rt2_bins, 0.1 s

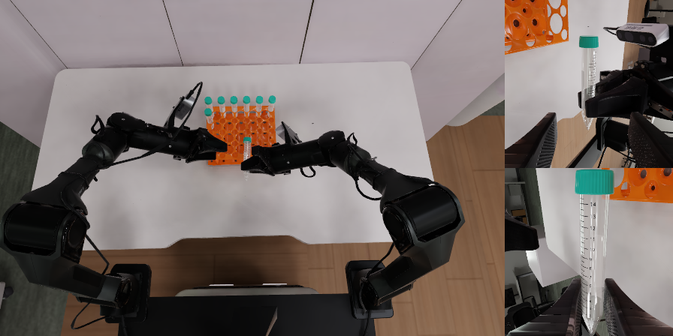R 284 -9 152, -1 85 -53, -5 -53 -85, 16. L 311 66 197, -1 -85 -53, 1 -53 85, 52. Camera 34 -9 921, 30 -1 -95, -2 -100 1

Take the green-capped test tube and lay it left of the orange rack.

0 128 128 128 128 128 129 253 128 128 128 128 128 128 122
